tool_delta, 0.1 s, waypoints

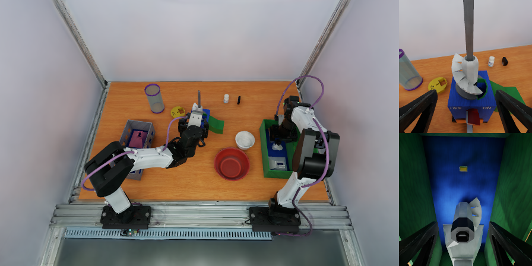R 354 887 477, 0 100 1, 100 0 -6, 63. L -27 781 526, 15 27 95, 98 6 -17, 77. Camera 966, -1 86 51, 100 1 0

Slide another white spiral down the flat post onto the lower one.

R499499503500499501501 L511497497500502495501
